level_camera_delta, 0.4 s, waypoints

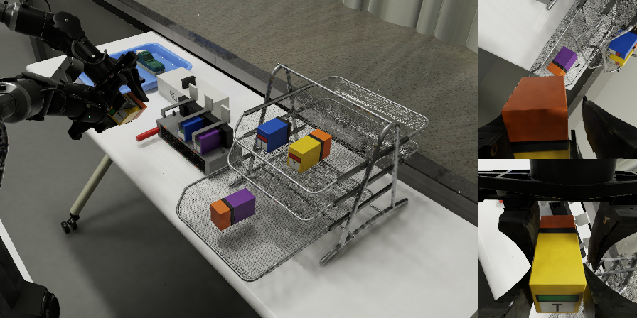R -229 490 800, 43 54 72, 67 -72 14, 36. L -210 500 828, 67 57 -47, 68 -73 9, 55. Camera 704, 0 61 79, 100 -1 0

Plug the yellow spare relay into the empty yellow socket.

R500494501501499497484 L497508500501501502501
